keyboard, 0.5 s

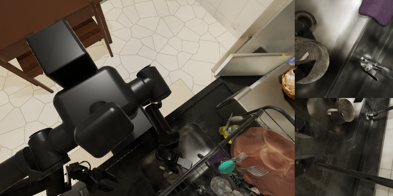R -190 1008 -197, 64 67 -38, -51 0 -86, 36. L 200 1124 -120, 38 85 -38, -45 -19 -87, 41. Camera 1181, 0 95 31, 100 0 0

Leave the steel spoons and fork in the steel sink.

L> a10 f15 s12 i4 q13 j16 x5
